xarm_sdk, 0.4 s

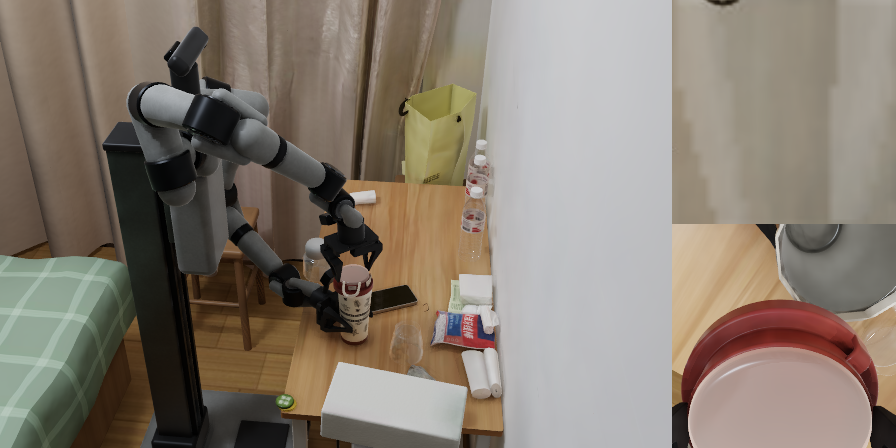R 361 -158 250, 4 0 -100, 82 57 3, 72. L 374 -102 60, 81 -59 0, -59 -81 1, 70. Camera 474 -1535 1319, -9 82 -56, 99 11 0
right.set_servo_cartesian([361.0, -157.7, 249.5, 178.2, 1.2, 124.8])
right.set_gripper_position(678)
left.set_servo_cartesian([373.7, -102.0, 60.0, 79.2, -89.6, 64.9])
left.set_gripper_position(665)

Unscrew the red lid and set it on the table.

right.set_servo_cartesian([356.6, -209.4, 232.7, 178.6, 1.0, 123.4])
right.set_gripper_position(292)
left.set_servo_cartesian([374.8, -94.8, 78.0, 197.9, -79.9, -60.4])
left.set_gripper_position(282)
